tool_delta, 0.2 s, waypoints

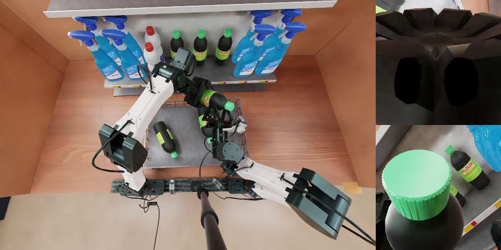R 116 533 239, 3 -11 99, 68 74 6, 93. L 78 556 291, 73 68 -4, 42 -40 82, 63. Camera 792, -1 95 30, 100 1 0

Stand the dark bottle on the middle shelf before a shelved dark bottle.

R500490513502500502501 L500500500500500500460
